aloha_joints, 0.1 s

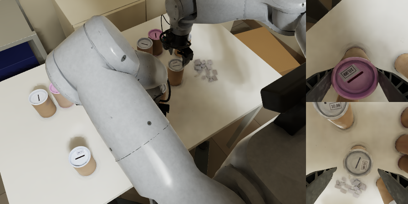R joints 2 -62 -21 -62 21 30 70, 516 -169 138, 0 0 -100, 100 0 0, 81. L joints 154 84 -120 -98 29 -32 -16, 372 59 84, 0 0 -100, 60 80 0, 71. Camera 8 273 852, 46 -29 -84, -54 -84 0
[2.695, 1.468, -2.095, -1.714, 0.513, -0.564, -0.278, 0.86, 0.026, -1.077, -0.363, -1.084, 0.373, 0.527, 1.230, 0.98]

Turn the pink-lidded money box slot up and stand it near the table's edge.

[2.695, 1.468, -2.095, -1.713, 0.514, -0.564, -0.278, 0.73, 0.029, -1.077, -0.364, -1.085, 0.372, 0.529, 1.230, 1.00]
